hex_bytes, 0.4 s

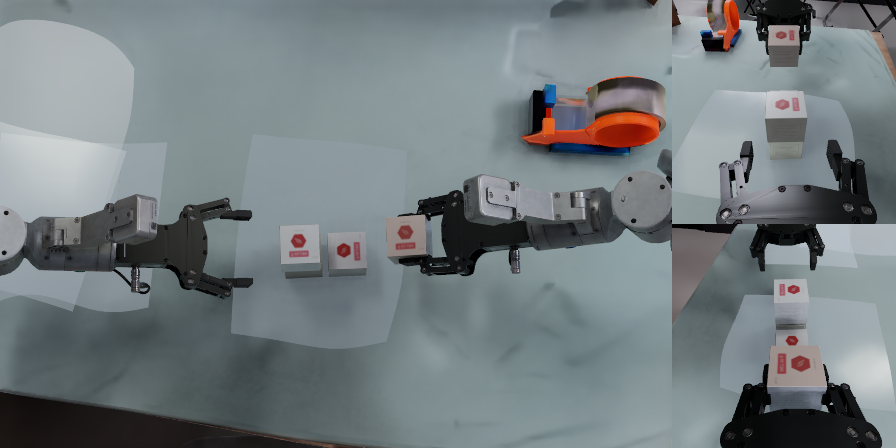R 86 1115 256, -89 46 -1, -2 0 100, 39. L -108 1124 247, 96 29 4, 4 0 -100, 68. Camera 1213, 0 97 24, 100 0 0

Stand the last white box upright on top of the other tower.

86F7F28E38179817F68497FD7ED7F780D7FE800015
